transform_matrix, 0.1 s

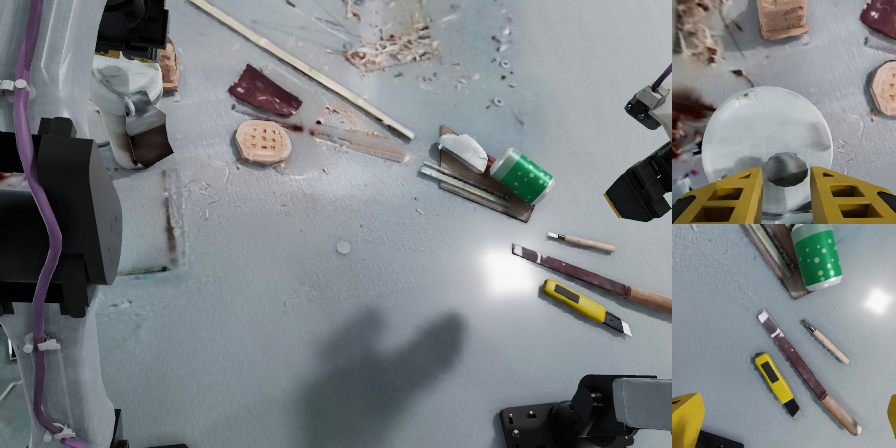R 261 -336 263, 31 -3 -95, 47 -86 18, 92. L 456 277 218, 33 -3 -94, -9 -100 0, 20. Camera -26 197 697, 44 -26 -86, -12 -97 23
right matrix: 0.825 0.469 0.314 0.261 0.503 -0.864 -0.031 -0.336 0.256 0.184 -0.949 0.263; gripper: 0.092
left matrix: 0.940 -0.092 0.327 0.456 -0.087 -0.996 -0.028 0.277 0.329 -0.002 -0.944 0.218; gripper: 0.020

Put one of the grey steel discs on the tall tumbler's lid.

right matrix: 0.825 0.470 0.315 0.261 0.504 -0.863 -0.032 -0.336 0.257 0.185 -0.949 0.263; gripper: 0.093
left matrix: 0.940 -0.078 0.332 0.468 -0.074 -0.997 -0.025 0.282 0.333 -0.001 -0.943 0.206; gripper: 0.000
